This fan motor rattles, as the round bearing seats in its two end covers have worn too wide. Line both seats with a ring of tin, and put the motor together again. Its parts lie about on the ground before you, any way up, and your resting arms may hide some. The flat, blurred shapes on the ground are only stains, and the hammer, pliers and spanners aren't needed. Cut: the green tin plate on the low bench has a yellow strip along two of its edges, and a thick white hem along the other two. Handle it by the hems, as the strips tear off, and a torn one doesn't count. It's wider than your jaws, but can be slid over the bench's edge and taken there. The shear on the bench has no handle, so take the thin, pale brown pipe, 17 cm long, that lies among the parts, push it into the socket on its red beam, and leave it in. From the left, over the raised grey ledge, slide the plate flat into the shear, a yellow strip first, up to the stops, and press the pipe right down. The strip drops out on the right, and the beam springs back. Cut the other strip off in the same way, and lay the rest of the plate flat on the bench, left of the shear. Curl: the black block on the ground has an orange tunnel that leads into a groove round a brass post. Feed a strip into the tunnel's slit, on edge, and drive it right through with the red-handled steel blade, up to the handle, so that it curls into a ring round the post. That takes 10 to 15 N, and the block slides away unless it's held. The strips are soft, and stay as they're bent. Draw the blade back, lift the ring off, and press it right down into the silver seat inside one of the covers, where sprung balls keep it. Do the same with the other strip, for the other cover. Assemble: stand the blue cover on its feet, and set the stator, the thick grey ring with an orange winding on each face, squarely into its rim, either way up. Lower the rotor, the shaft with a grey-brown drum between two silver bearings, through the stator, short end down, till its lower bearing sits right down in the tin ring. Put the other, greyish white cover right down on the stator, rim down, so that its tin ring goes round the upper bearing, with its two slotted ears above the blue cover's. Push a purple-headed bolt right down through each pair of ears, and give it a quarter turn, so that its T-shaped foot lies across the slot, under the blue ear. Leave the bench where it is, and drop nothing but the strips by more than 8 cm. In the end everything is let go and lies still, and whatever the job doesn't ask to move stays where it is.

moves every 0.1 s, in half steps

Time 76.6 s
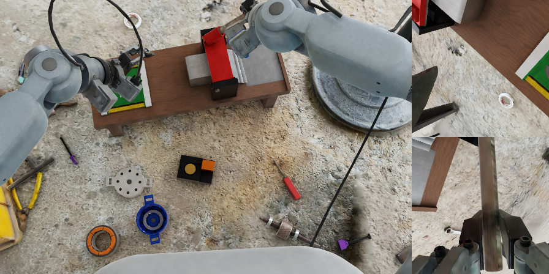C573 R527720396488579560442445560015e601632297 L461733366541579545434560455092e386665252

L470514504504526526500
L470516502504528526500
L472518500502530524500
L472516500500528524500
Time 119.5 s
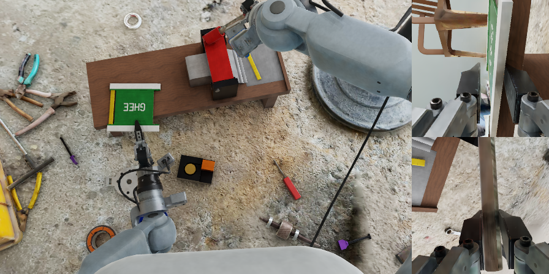C573 R527720396487579560442445560015e601632297 L452762339478501598499600499019e424700219

L492504499498498500481
L492504499498498500481
L492504497500498500489
L494500500500498500495
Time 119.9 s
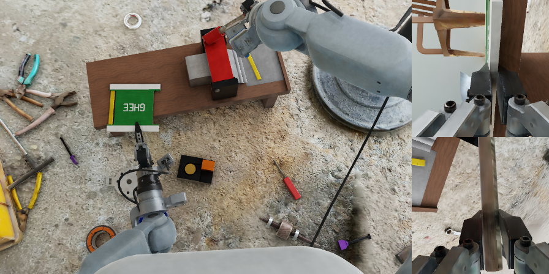C573 R527720396487579560442445560015e601632297 L452763339478501597499600499006e424700219

L494500500500498500495
L494500502500498500495
L494500502
L494500502
L494500502
L494500502
L494500500
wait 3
L501460508500506500495
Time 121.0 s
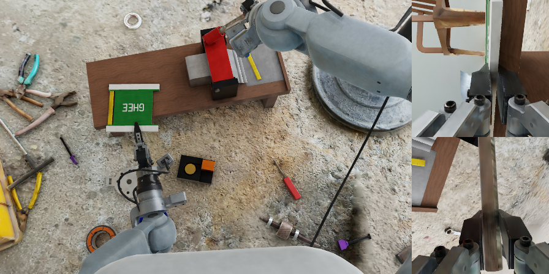C573 R527720396487579560442445560015e601632297 L451762339477502597499600498006e422699219

L507420515500512500495
L526394532504526500495
L549392542504536498495
L543392545504538498495e419452512
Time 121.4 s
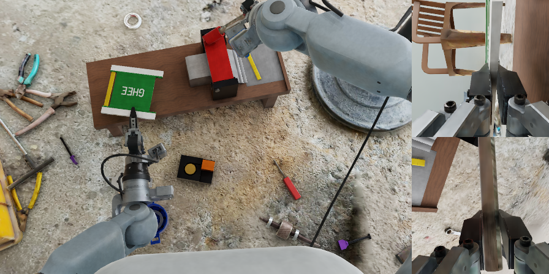C573 R527720396487579560442445560015e601632297 L453746345495503600497600497006e406692220

L541392545504538498495e427452509
L520430528501520452495
L505464514499504410495
L504488500495498397495
